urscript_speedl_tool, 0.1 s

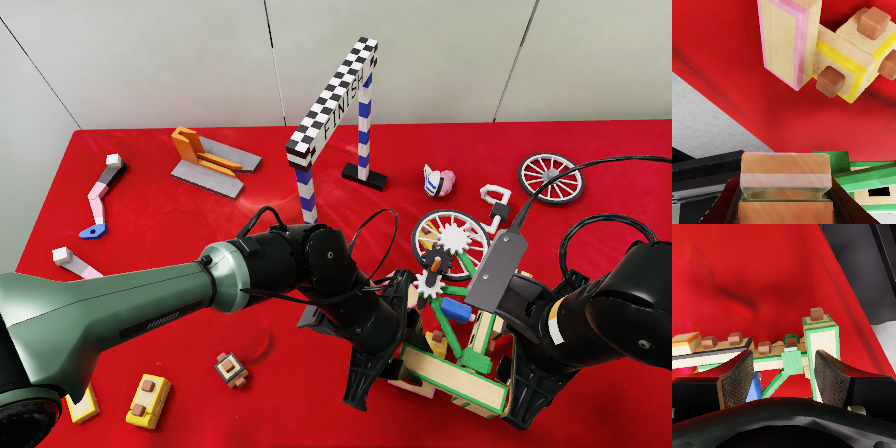R 178 516 143, -7 99 10, -54 4 -84, 49. L 73 567 151, 59 77 -24, 41 -2 91, 31. Camera 693, -3 85 52, 100 4 0

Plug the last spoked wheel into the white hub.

speedl(in_tool([-0.105, -0.029, 0.015, -0.37, -0.08, 1.26]), a=5) # right
rq_move(149) # right
speedl(in_tool([0.032, -0.137, -0.038, 0.16, -0.24, -0.53]), a=5) # left
rq_move(255) # left
